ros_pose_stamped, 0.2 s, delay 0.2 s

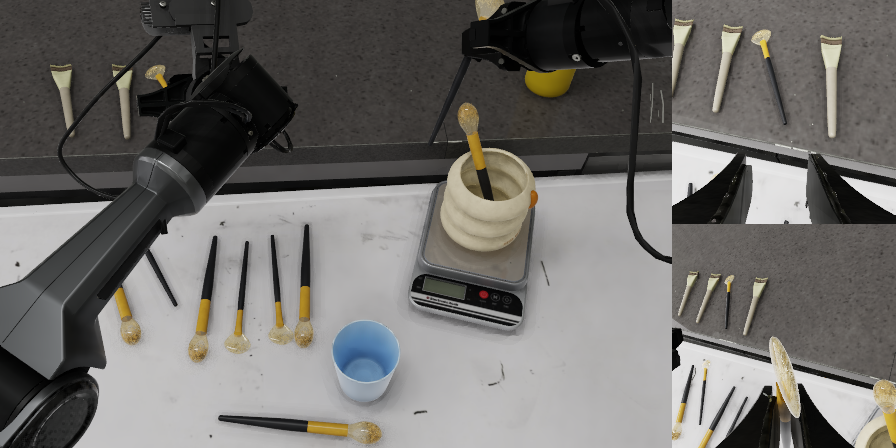R 483 -156 343, 62 53 -57, 40 -85 -36, 6. L 524 117 240, 69 30 -66, 25 -95 -18, 29. Camera 8 -8 717, 59 -2 -81, -4 -100 0
right_pose: {position: {x: 0.4827, y: -0.1562, z: 0.3430}, orientation: {x: -0.879, y: -0.114, z: -0.388, w: 0.253}}
right_gripper: {position: 0.0064}
left_pose: {position: {x: 0.5243, y: 0.1172, z: 0.2396}, orientation: {x: -0.908, y: -0.078, z: -0.390, w: 0.133}}
left_gripper: {position: 0.0289}

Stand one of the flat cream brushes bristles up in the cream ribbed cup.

right_pose: {position: {x: 0.4818, y: -0.1849, z: 0.3573}, orientation: {x: -0.869, y: -0.159, z: -0.430, w: 0.188}}
right_gripper: {position: 0.0000}
left_pose: {position: {x: 0.5743, y: 0.1134, z: 0.2127}, orientation: {x: -0.917, y: -0.088, z: -0.386, w: 0.049}}
left_gripper: {position: 0.0299}
